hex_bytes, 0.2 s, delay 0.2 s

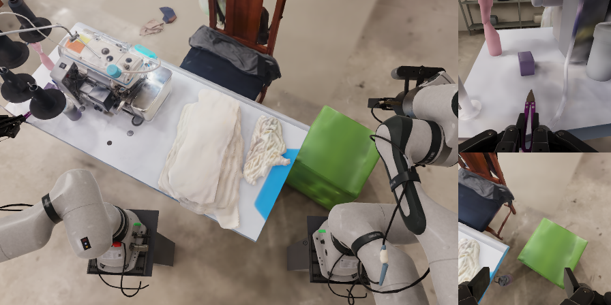R 474 891 485, 1 88 48, 100 2 -5, 89. L -857 1258 615, 53 47 71, 80 1 -60, 14. Camera 1289, 0 94 35, 100 0 0

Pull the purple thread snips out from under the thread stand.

80080080080080080000E8C6A807F07B67FA81DFFF
